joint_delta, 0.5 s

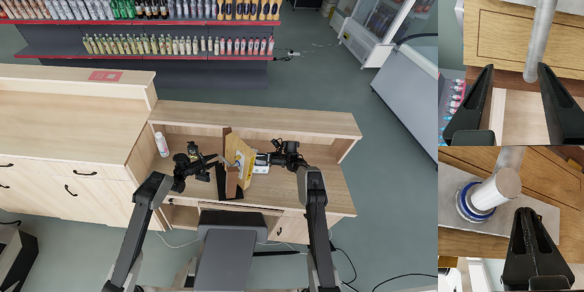R joints 2 148 -117 2 65 18, 557 -171 206, 30 92 -26, 45 -38 -81, 0. L joints -20 142 -82 -62 -43 84, 513 30 253, 45 -89 -1, -18 -8 -98, 37. Camera -59 5 1013, 65 1 -76, 1 -100 0

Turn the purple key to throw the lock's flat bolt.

L504521496498475288499
